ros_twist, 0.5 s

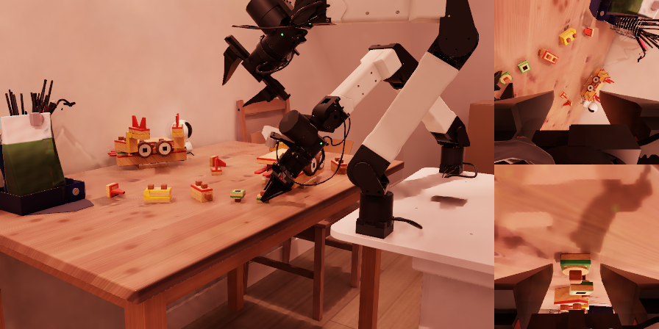R 312 196 18, 55 33 -77, -50 86 0, 53. L 310 318 272, 76 -12 -64, 65 27 71, 61. Camera -296 1139 334, 56 -80 -21, -82 -58 0

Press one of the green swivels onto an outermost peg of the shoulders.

right_twist: {linear: {x: 0.002, y: 0.000, z: -0.004}, angular: {x: 0.00, y: 0.00, z: 0.00}}
right_gripper: {position: 0.019}
left_twist: {linear: {x: 0.000, y: 0.000, z: 0.000}, angular: {x: 0.00, y: 0.00, z: 0.00}}
left_gripper: {position: 0.061}
